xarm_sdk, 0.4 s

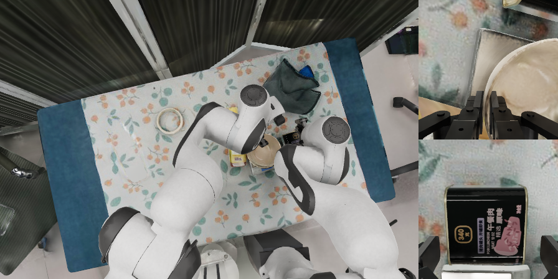R 419 -340 98, -1 0 -100, -98 -20 1, 85. L 455 -189 82, -25 -11 -96, -89 -38 27, 5. Camera 353 -18 1321, 9 -1 -100, -11 -99 0
right.set_servo_cartesian([419.2, -340.0, 98.3, 179.5, 0.0, -78.6])
right.set_gripper_position(850)
left.set_servo_cartesian([455.1, -188.9, 81.5, 164.5, -0.1, -67.0])
left.set_gripper_position(53)

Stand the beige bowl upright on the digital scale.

right.set_servo_cartesian([419.3, -339.9, 98.5, 179.5, 0.0, -78.7])
left.set_servo_cartesian([459.8, -194.8, 75.6, 164.4, -0.5, -66.5])
left.set_gripper_position(4)
